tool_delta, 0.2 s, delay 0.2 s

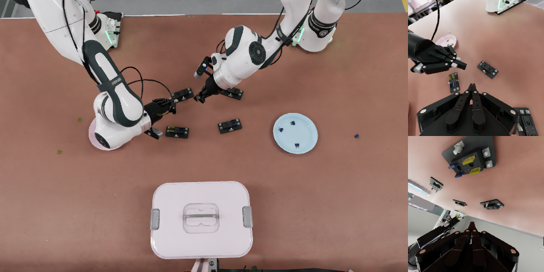R -132 921 499, 62 44 65, -79 35 51, 0. L -49 917 505, -56 83 4, 39 23 89, 3. Camera 1034, -2 94 35, 100 2 0

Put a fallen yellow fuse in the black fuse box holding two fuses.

R528473501500504468500 L441503471503493473497
